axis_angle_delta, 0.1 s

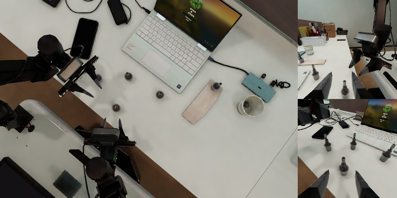R 231 -1 101, 77 55 -33, 59 -81 0, 46. L 278 94 169, -6 -100 0, -100 6 0, 34. Camera 294 -110 889, 10 7 -99, 62 -78 0

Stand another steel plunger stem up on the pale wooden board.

right position: 1.1 0.8 -2.3; rotation: 0.06 0.94 -0.33 0.1; gripper: 4.7
left position: 0.0 0.0 0.0; rotation: 0.77 0.62 -0.17 0.1; gripper: 3.5
